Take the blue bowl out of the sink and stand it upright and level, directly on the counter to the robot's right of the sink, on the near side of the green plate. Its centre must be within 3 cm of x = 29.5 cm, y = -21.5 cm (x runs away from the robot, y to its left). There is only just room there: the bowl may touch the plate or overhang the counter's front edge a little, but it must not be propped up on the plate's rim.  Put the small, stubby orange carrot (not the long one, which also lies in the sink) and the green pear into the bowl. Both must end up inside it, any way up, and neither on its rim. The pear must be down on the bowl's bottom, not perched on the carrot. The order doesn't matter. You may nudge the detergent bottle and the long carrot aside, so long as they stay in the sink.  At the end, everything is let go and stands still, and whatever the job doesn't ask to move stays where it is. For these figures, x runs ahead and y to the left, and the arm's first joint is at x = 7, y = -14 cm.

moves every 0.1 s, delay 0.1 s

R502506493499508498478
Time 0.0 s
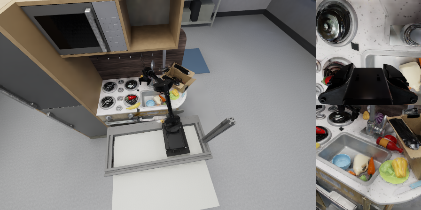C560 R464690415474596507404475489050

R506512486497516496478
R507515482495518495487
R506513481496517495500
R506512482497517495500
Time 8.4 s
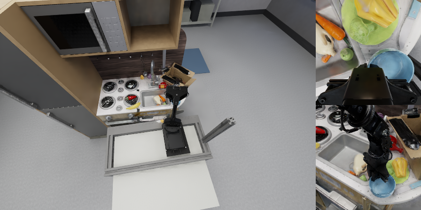C560 R522707382501600502403500524004

R502509499
R501508500500499501497
R501509499
R501509499
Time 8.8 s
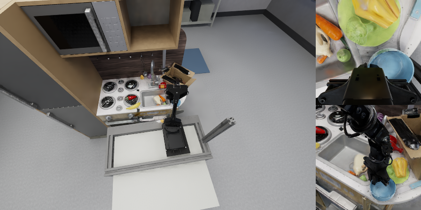C560 R523710382501600501402501522004

R501506499
R500503500
hold
hold
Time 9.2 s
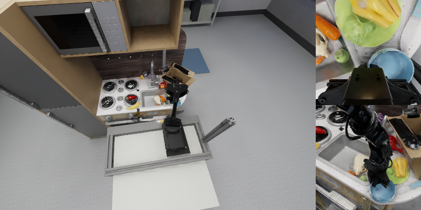C560 R523711382501600501402501522004

hold
R500501500501500501536
R500501500500500500536
R500501500500501500527
R500500500500500500508
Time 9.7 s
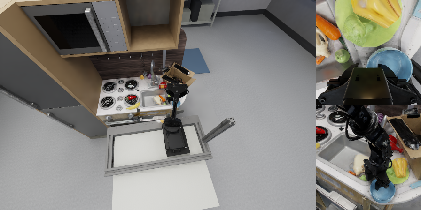C560 R523712382500600501402500522035

hold
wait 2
R499483500500499499500
R498464501501498498500
R491466505502495495500
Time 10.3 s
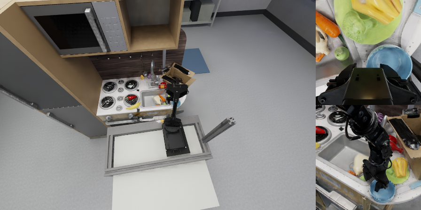C560 R523709380500600498402500522039

R486474510504491492500
R476492510502487490500
R470504510501486490500
R470512510501485490500
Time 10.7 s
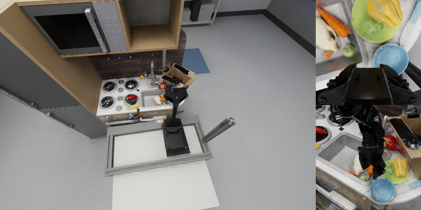C560 R518702383510599502402510515039

R475517508501487491500
R481516506500489493500
R486514504500491494500
R490512504501493495500
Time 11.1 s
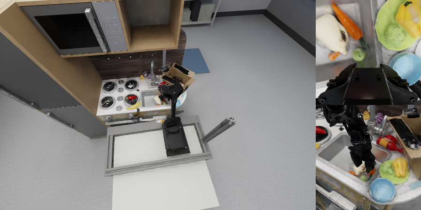C560 R510707385520598505402520501039

R492511503501493496500
R493508503501494496500
R494506503500495496500
R495506503500496497500
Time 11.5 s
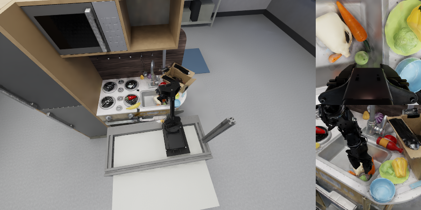C560 R507711386525597506403526495039

R495506503501496497500
R495507503501496497500
R495505503501496498500
R497502502
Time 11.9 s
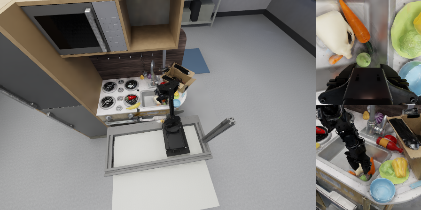C560 R506714386529596507405529492039

R498500502
R498499503
R498499503
R499499502
hold
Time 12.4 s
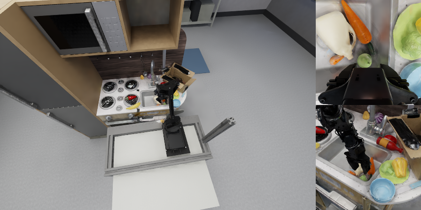C560 R506714387529595508405529491039

hold
hold
R501511500
R502519499
R503522497
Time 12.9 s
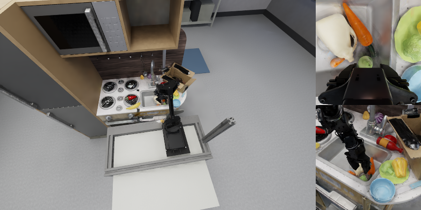C560 R506716388528595510405529491039

R503514497
R504512498
R504511499
R504511498
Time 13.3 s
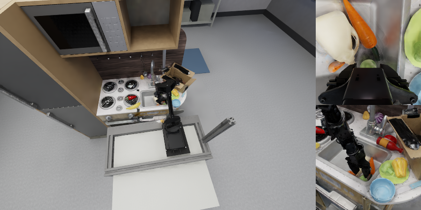C560 R506722387529595510405529490039

R504509499
R504508499
R505508499
R505508499
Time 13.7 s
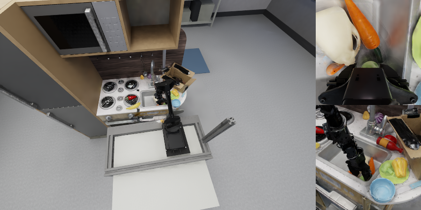C560 R506725387529595510405530489039

R505507499
R503504499
R502501499
R503500500
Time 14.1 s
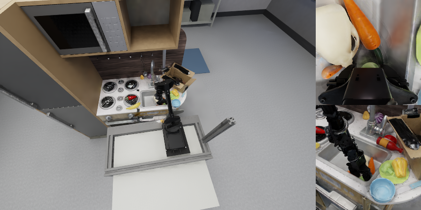C560 R507727387529595509405530489039

R503500500
R502500500
hold
hold
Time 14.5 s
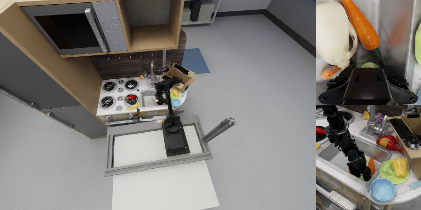C560 R507727387529595509405530490039

hold
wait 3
R500500499500500500495
R500500499500500500495
R500500500500500500490
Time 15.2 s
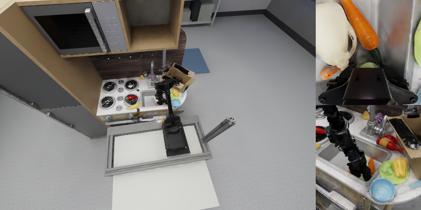C560 R507727387529595509405530490036

R500500501500500500490
R500500500500500500490
R500500499500500500490
R500500500500500500495
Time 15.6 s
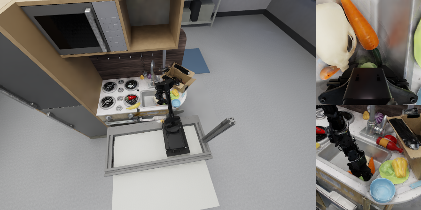C560 R508727387529595509405530490031

R500500500500500500495
R496482499500500500495
R493465497500500500505
R496454498
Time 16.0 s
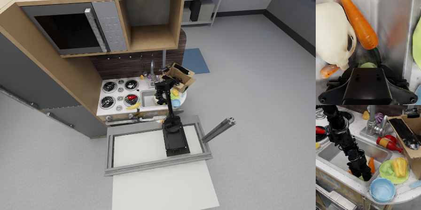C560 R508724387530595508405530490031

R500452498
R501470499
R499488500
R500498498
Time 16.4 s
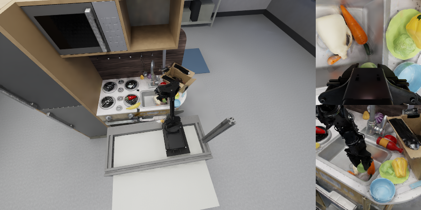C560 R507710387529595512405530490031

R500500497
R500500497
R499500497
R500500498
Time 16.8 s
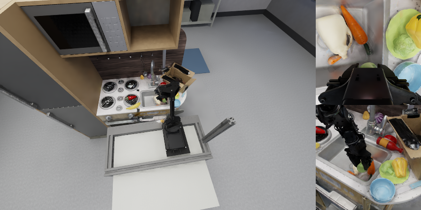C560 R507709387529595511405530491031

hold
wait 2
R504495498498507503500
R508492497497514506500
R512490499497517507500
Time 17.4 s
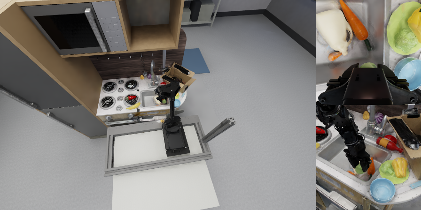C560 R507710385527596505404527494031

R514488501498518507500
R515488502499519507500
R515490501498519507500
R516491501498519507500
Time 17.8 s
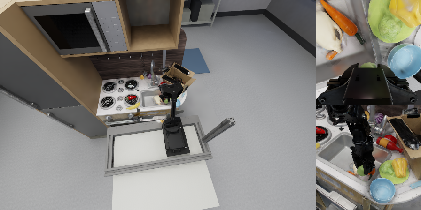C560 R512706383518598494403518517031

R516493500498519507500
R517493500498519507500
R518494500498519506500
R519496500498519506500
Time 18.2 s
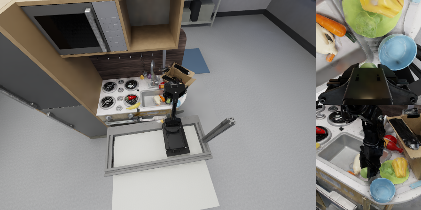C560 R517704382505599485409511540031

R518497499498519507500
R518498499498519507500
R519499499497519506500
R519501499497519506500
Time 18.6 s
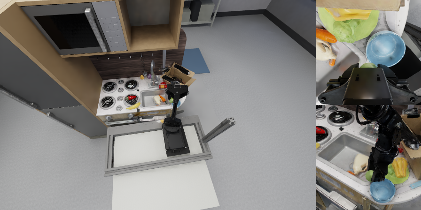C560 R522702381492598483421504561031

R518502498497519507500
R518505498497519507500
R517507498497518506500
R511505499498511504500
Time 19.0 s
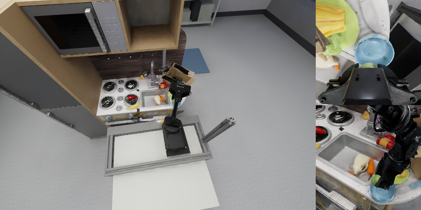C560 R528703381478596482438500578031

R507507500499506502500
R505508501500503501500
R504509501500503500500
R504508501
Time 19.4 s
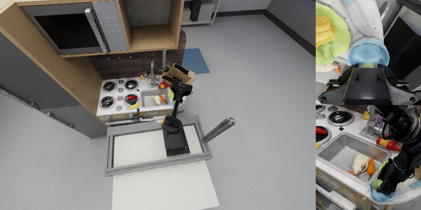C560 R530706380473594482444500583031

R504509501500503500500
R504509502
R504509502
R503506501
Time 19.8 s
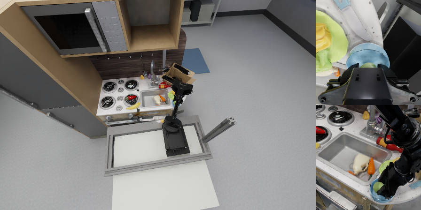C560 R531709380472594482446500584031

R502503501
R502501502
R503501502
R503501502
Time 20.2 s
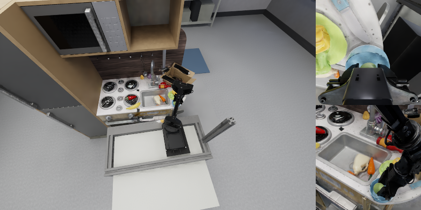C560 R531709380472594482446500584031

R502501501
hold
hold
hold
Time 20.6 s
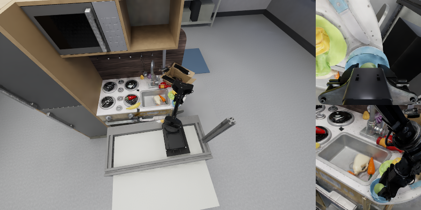C560 R531710380472594482446500584031

R500500500500501500514
R500500500500501500506
hold
hold
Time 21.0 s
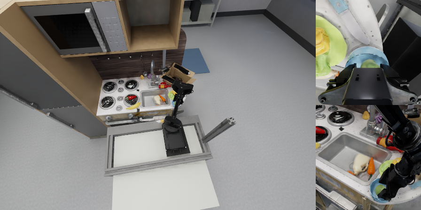C560 R531710380472594482446500584038

hold
hold
hold
R498484501
R495469501500499500500
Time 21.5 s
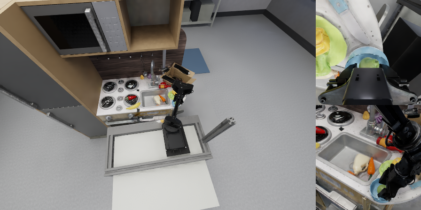C560 R531710380472594482446500584037

R489472501502492499500
R484480503505486497500
R476490501505482497500
R472494501505480497500
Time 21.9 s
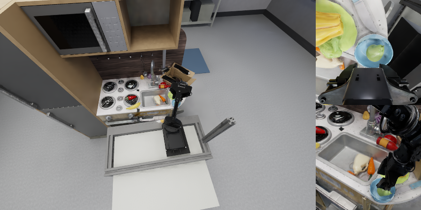C560 R527701381473595484441497581037

R471500499504479497500
R471502500505478496500
R470503500505478496500
R470503501505478496500
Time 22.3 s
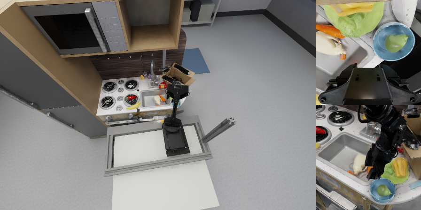C560 R516701382480597485423494564037

R471504500505478496500
R471504499505478496500
R471506499505478496500
R472508500506478497500
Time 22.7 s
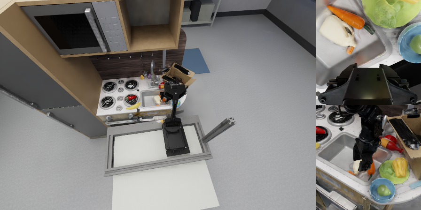C560 R506703383488599489410494542037

R474511499505478497500
R475514499504478496500
R479517498503480496500
R484516498503483497500
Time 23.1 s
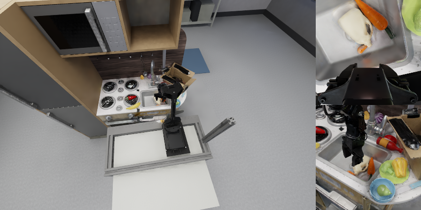C560 R496706384493600495402494518037

R488514498503486497500
R491512498502488497500
R494511497501490497500
R496510497501491498500
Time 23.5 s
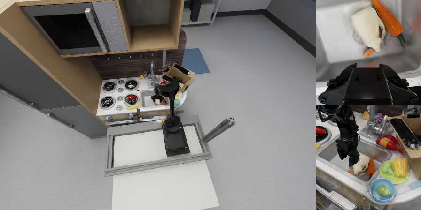C560 R492711384496600499400496503037

R496508498501492498500
R496508498501492498500
R496508498501492498500
R497507498500493498500
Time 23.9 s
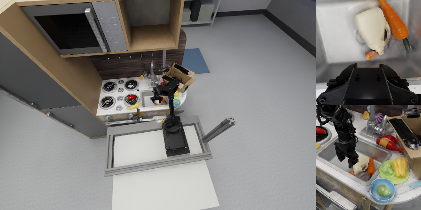C560 R490714384497600501400497496037

R499504497500495498500
R499502498500496499500
R500501499500497499500
hold
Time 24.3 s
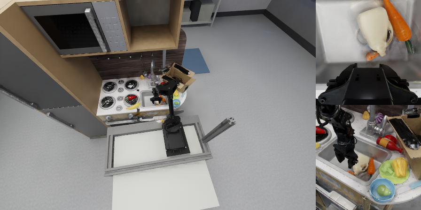C560 R490715384498600501400498492037

hold
hold
R499515497500498499513
R499529495500499500513
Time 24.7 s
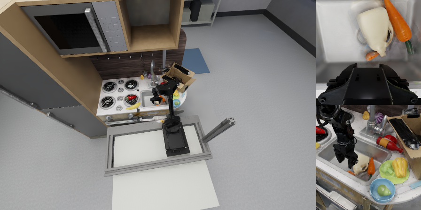C560 R490716384498600502400499491039

R500531495498499499508
R499525498
R498516501
R499511502
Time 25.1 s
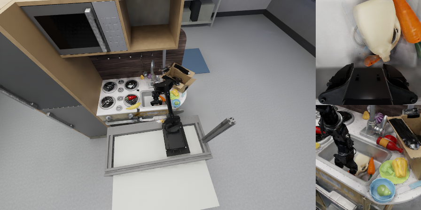C560 R490727383500600500401500489049

R500504507
R501501510
R500499512
R500500511
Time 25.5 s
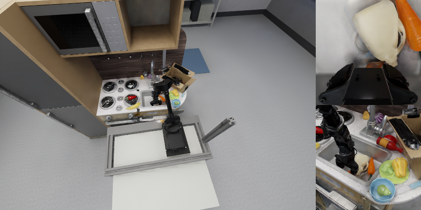C560 R489729385500600502401500487049

R501497505
R502494500
R506485497
R508477495
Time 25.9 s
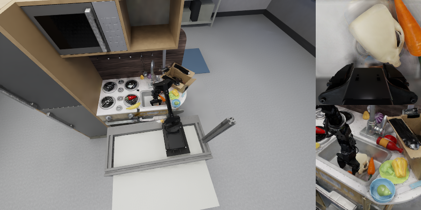C560 R489728386500600501401500488049

R510474497
R512476499
R509486500
R505494501
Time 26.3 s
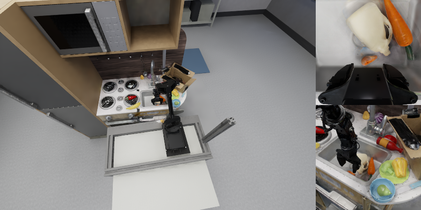C560 R492720385499600501401499488049

R502498500
R502498500
R502498500
R502499499
hold
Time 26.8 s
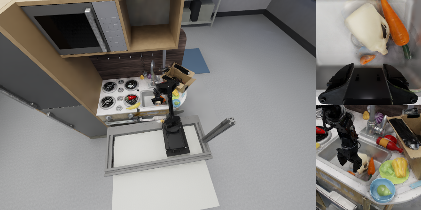C560 R493719385499600501401499489049

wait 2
R499511501
R497520502500499500500
R496522502501498500500
R497521499
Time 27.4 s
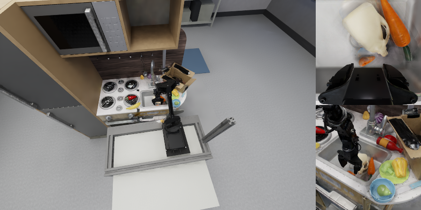C560 R493723385500600501401500488049

R497517500
R497514501
R497511501
R497510501
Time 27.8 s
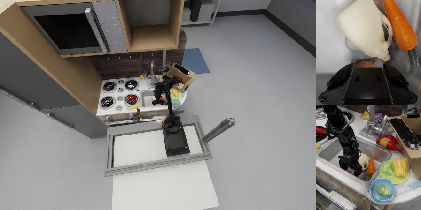C560 R494728385500600500401500489049

R497509501
R497509501
R497510501
R496507501
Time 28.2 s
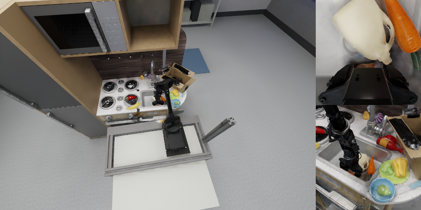C560 R494731385500600501401500488049

R497504500
R497501501
R496501502
R496502502
R497502501
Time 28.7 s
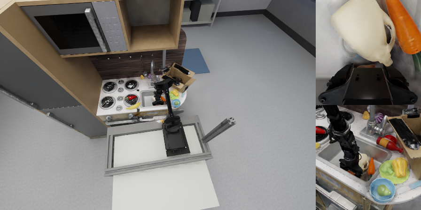C560 R494732385500600501401501488049

R498501501
R498501500
R498501500
hold
R499501500500500500495
R500501500500500500495
R500500500500500500492
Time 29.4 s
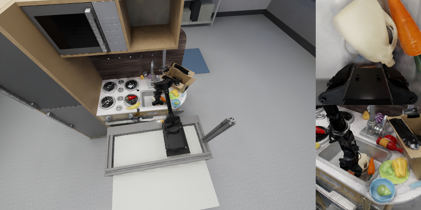C560 R493732386500600501401500487046

R501500500499500500492
R501501499499500500492
R501501499499501500492
R501500499499501500492
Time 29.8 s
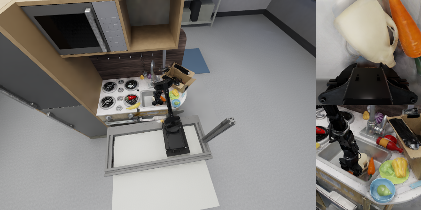C560 R493732386500600502401500486036

R501500499499501500492
R500500499500501500492
R500500499500501500495
R501501499499500500506
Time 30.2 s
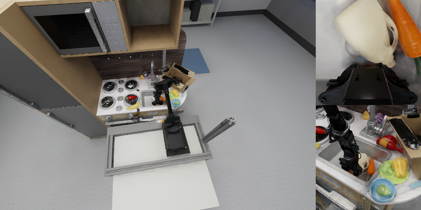C560 R493732386500600502401500486034

R501485499
R501470498
R502461500
R502456504503501501500
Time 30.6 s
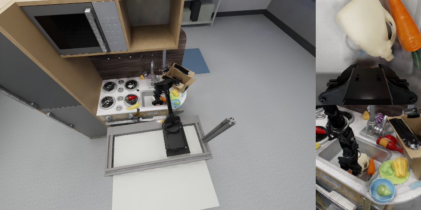C560 R493727385501600499401500486034

R505456503
R506456502
R505471503
R503487503
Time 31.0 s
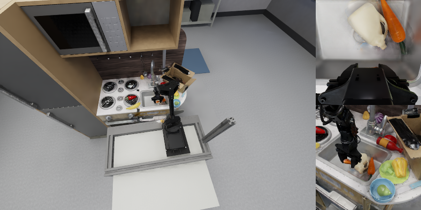C560 R493712385499600500401499486034

R503496501
R503497501
R503497501
R503497501
